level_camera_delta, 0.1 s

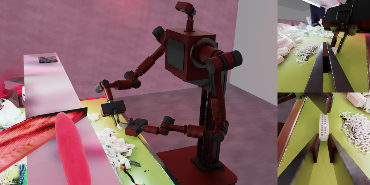R -137 860 1765, 30 76 -57, -88 0 -47, 16. L -109 838 1711, -89 6 45, 45 -1 89, 0. Camera 878, 0 34 94, 100 0 0

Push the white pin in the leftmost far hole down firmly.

R500500500500500500488 L500503500500500500500
